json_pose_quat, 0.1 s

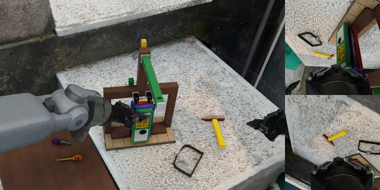R 579 -410 186, 64 30 -71, -69 64 -35, 0. L 626 -99 167, 41 -71 -57, 87 50 0, 0. Camera 2 3 869, 71 -10 -69, -7 -100 7
{"right": {"position": [0.579, -0.410, 0.186], "rotation": [0.382, -0.426, 0.820, -0.015], "gripper": 0.000}, "left": {"position": [0.626, -0.099, 0.167], "rotation": [0.401, 0.444, 0.768, -0.231], "gripper": 0.000}}

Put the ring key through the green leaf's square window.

{"right": {"rotation": [0.383, -0.427, 0.819, -0.014]}, "left": {"position": [0.605, -0.080, 0.174], "rotation": [0.396, 0.450, 0.767, -0.228]}}
